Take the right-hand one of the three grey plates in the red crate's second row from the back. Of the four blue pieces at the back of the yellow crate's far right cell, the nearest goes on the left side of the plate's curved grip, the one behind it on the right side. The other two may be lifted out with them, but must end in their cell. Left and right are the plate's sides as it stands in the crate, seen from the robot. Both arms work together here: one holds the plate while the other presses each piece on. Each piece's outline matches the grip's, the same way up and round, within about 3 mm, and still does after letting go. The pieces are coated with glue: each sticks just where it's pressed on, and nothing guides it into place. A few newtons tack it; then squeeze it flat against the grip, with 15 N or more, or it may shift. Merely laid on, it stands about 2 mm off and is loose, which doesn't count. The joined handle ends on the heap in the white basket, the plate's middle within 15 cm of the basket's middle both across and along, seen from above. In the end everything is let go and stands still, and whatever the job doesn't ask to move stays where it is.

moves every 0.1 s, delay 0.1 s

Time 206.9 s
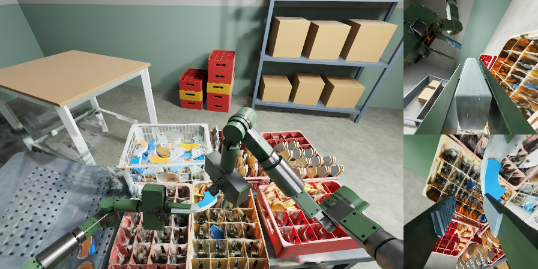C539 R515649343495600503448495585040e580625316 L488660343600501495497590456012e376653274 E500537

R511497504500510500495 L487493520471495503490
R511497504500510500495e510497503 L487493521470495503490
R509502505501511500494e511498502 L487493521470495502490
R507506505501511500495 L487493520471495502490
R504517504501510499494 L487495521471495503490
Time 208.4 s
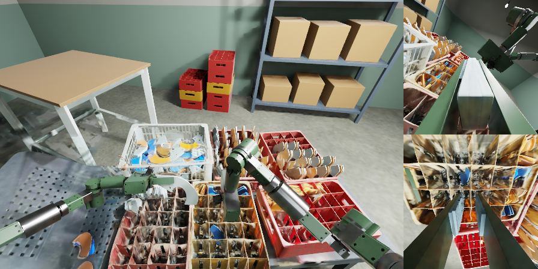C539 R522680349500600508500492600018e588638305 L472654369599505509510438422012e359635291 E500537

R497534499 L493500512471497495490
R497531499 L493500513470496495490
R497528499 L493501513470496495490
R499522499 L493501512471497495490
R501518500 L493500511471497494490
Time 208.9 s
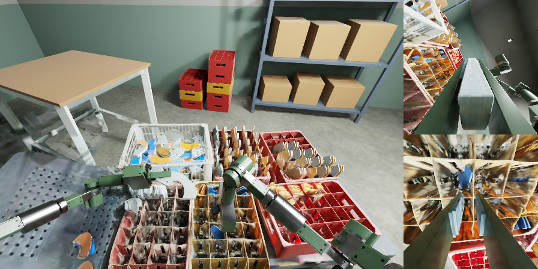C539 R521697350500600508500492600018e588643300 L468654376599501514506405470012e357631294 E500537

R501513500 L495500509479497496490
R500508499 L497501506487498498490
R500503500 L498500502493500499490
hold
Le502504497
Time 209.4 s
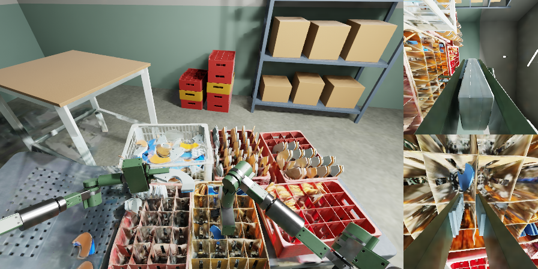C539 R521701349500600508500492600018e588644299 L466654379598501517501400499012e356629296 E500537

Le503504497
hold
hold
hold
hold
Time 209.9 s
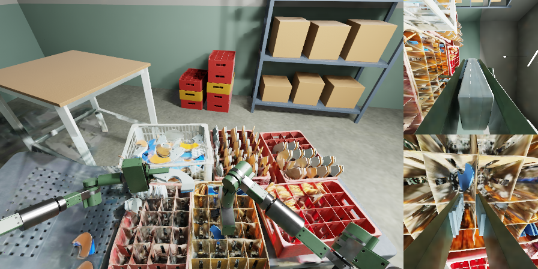C539 R521701349500600508500492600018e588644298 L466654379598501517502400499012e357629296 E500537

hold
hold
hold
R497501497500516500504
R493501495500531500500
R492502494500533501508
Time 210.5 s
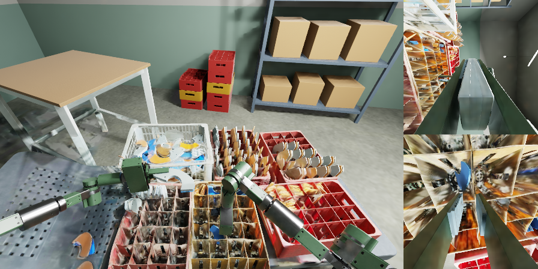C539 R521702350502600508511491599020e587645298 L466654379599501517502400499012e357630296 E500537

R493503495500533501506
R494504495499533500507
R494503495500533500506
R494503495500531500508
R495504495500528500506
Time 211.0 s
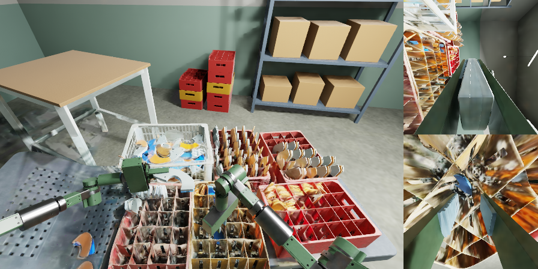C539 R517704347505600506574492567035e577648291 L466654379599501517502400499012e357630296 E500537

R496505497500516500500
R497506499500506500500
R499505500
R500504499500499500500
R500502500
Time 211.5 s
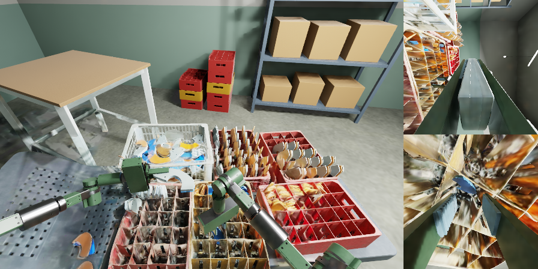C539 R516706346506600505586492550039e572649288 L466654379599501517502400499012e357630296 E500537

hold
hold
hold
R500502500
R500503499
R500503499
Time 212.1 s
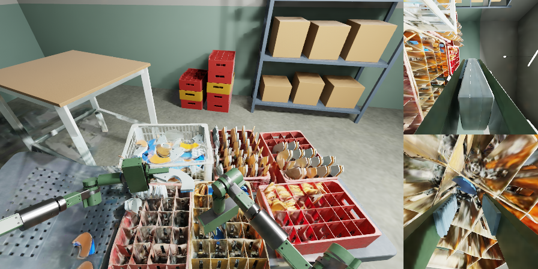C539 R516707346506600505586492550039e572649288 L466654379599501517502400499012e357630296 E500537

R500504499
R500503500
R500503500
R500503500
R500503500
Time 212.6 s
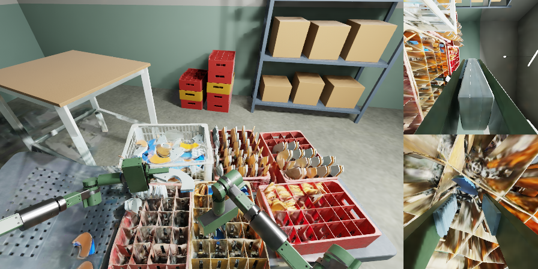C539 R516709346506600505586493550039e572649288 L466654379598501517502400499012e357630296 E500537

R500504500
R500503500
R500502500
R500503499
R500504500
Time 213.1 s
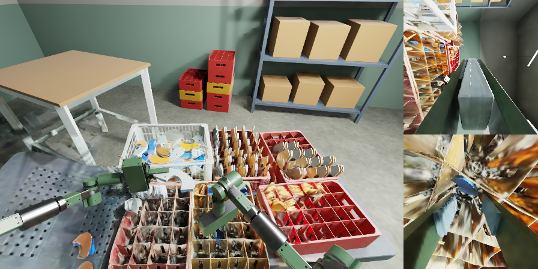C539 R516711346506600505586493550039e572649287 L466654379599501517502400499012e357630296 E500537

R500504500
R499503499
R499503499
R500503500
R500503500
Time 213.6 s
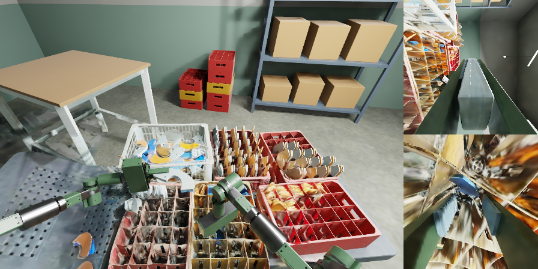C539 R516712345506600505586492550039e573650287 L466654379599501517502400499012e357630296 E500537

R500503500
R500503500
R500503500
R500504500
R500504500
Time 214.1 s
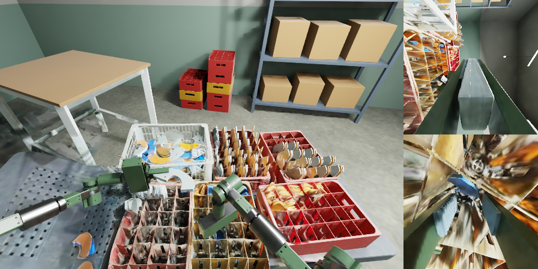C539 R516715346506600505586492550039e573650287 L466654379599501517502400499012e357630296 E500537

R500503500
R500502500
R500503500
R500504500
R500504500
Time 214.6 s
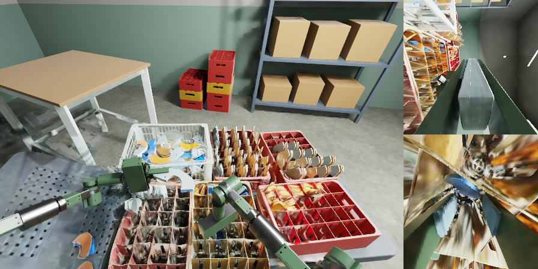C539 R516716346506600505586492550039e572650286 L466654379599501517502400499012e357630296 E500537

R500503500
R500503500
R500503500
R500503499
R500503500
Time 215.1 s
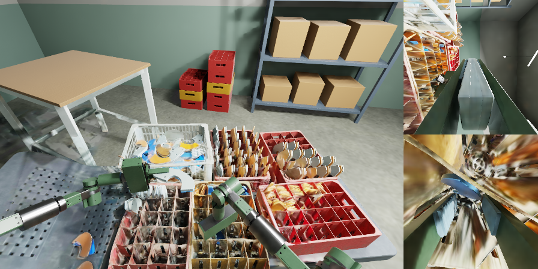C539 R516718346506600505586492550039e572650286 L466654379599501517502400499012e357630296 E500537

R500503500
hold
hold
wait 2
R501499501500494500500
R502498502500487500500
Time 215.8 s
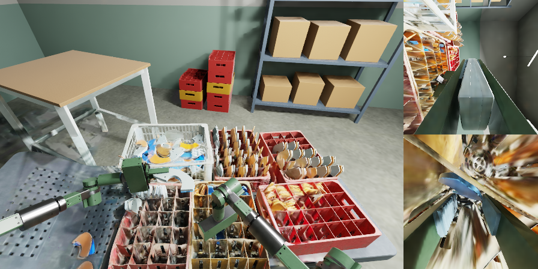C539 R516719346506600505586492550039e572650286 L466654379599501517502400499012e357630296 E500537

R502499501500489500500
R502499501501488500495
R502499500500484500495
R503500500500483500495
R503500501500483500500
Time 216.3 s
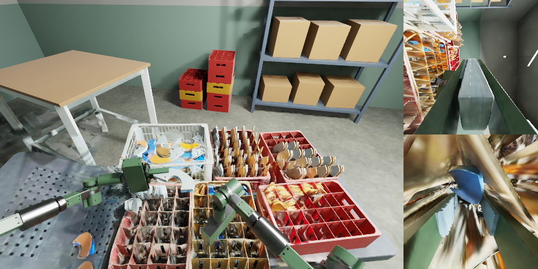C539 R516719345505600506567492573035e576650287 L466654379599501517502400499012e357630296 E500537

R503500501500483500495
R503499501500482500495
R503499501500482500494
R502499502500483500500
R501499502500484500495
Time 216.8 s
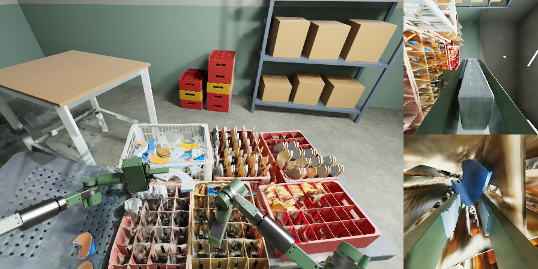C539 R518719345502600507538492592027e581650289 L466654379599501517502400499012e357630296 E500537

R501499502500485500500
R500499501500487500495
R499499500500488500495
R498498499500494500494
R497498499500500500495
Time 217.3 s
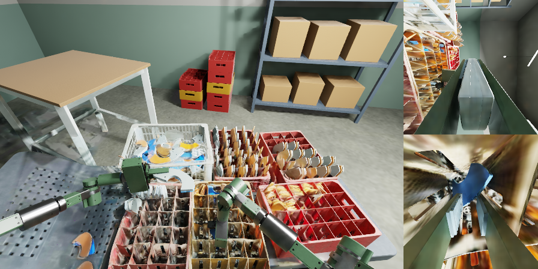C539 R518719346501600508514492599020e584649291 L466654379599501517502400499012e357630296 E500537

R496498499
R498498499
hold
hold
hold
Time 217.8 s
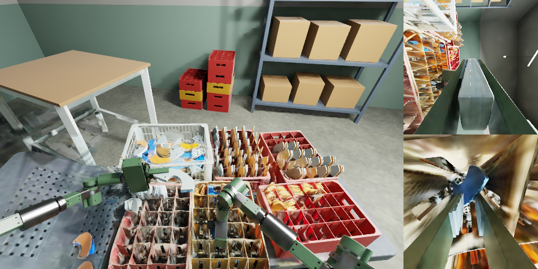C539 R518718346501600508514492599018e584649292 L466654379599501517502400499012e357630296 E500537

hold
R500501498498497500500
R500502497497493500500
R500502498497494500500
R500501500499494500500
R499500500500491501500
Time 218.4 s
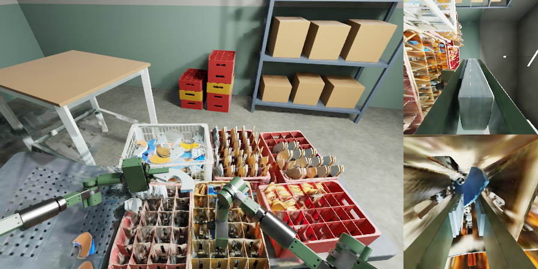C539 R517719345500600505506495600018e584648293 L466654379599501517502400499012e357630296 E500537

R499500498500491501500
R498500498500491500500
R497499498500492500500
R500500500500500500500
R500500500500500500500
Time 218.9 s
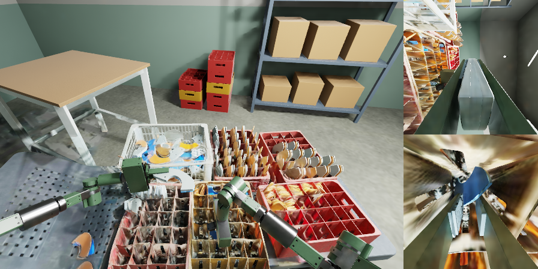C539 R517718345500600505493495600019e585647294 L466654379599501517502400499012e357630296 E500537

hold
hold
R499500499496496499500
R499500498492493498500
R498499499491493498495
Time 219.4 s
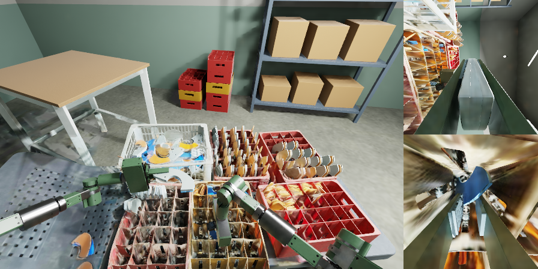C539 R517718345501600501489499599019e583646296 L466654379599501517502400499012e357630296 E500537

R498499500491493499505
R499499500492492499504
R499499500492492499500
R498499501492492499490
R498499501492493498490
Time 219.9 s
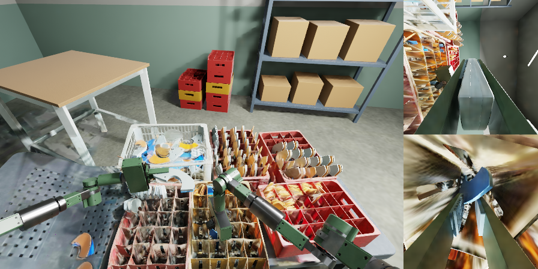C539 R517718345505599485476516596017e576640302 L466654379599501517502400499012e357630296 E500537

R499497501495496499485
R500496502499499501486
R500497501500499501486
R500497501500499500488
R499498500501500500494
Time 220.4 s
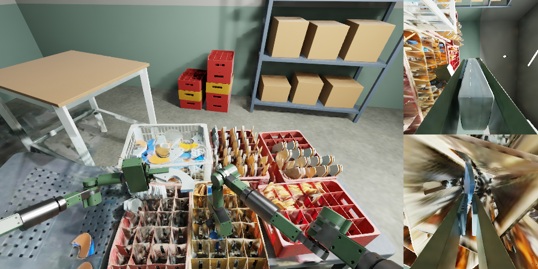C539 R517717345507597479471522593006e572636305 L466654379599501517502400499012e357630296 E500537

R499499500
hold
hold
hold
hold
R500494500 L501500499
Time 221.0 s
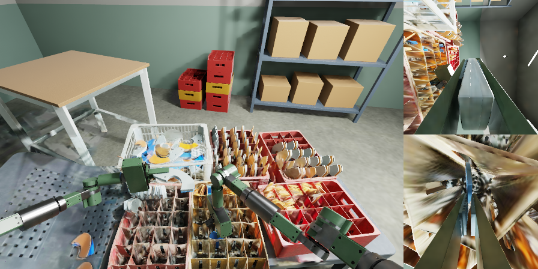C539 R517717345507598479471522593005e573637305 L466654379599501517502400499012e357630296 E500537

R501489499 L503499498
R502486499502500501498 L502499499
R502483500504500501498
R502476500507501502498
R502469501509501503498
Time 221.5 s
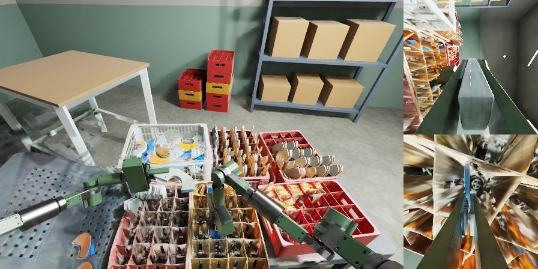C539 R517709345506599484470517594004e577638304 L466654379598501517501400499012e357630295 E500537

R502463501510502503498
R503458500510503503498
R508457499505506505498
R511457498500509507498e514503497
R517463500492515511498e516503496
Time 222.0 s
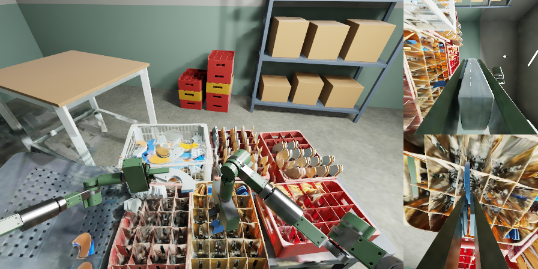C539 R518687344496600498477501597004e587640304 L466654379598501517501400499012e357630295 E500537

R523469500484520515498
R527470501481521516498 L502500500
R527469501480521517498 L504500501501501500490
R527469501479521517498 L514502501
R527469501479522517498e527502493 L522505500
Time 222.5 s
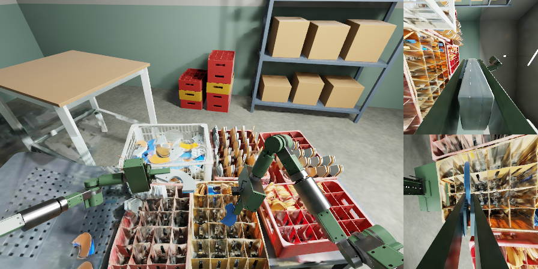C539 R531669344463589475509531595004e597642301 L468654379599501517501400498012e359631296 E500537

R526469501480522517498e529503491 L532506499500500501490
R527470502480521517498 L539508499
R518473505480521518498 L540508499
R508476508480521518498 L540508499500499501490
R498481511480521518498e504510483 L538506499
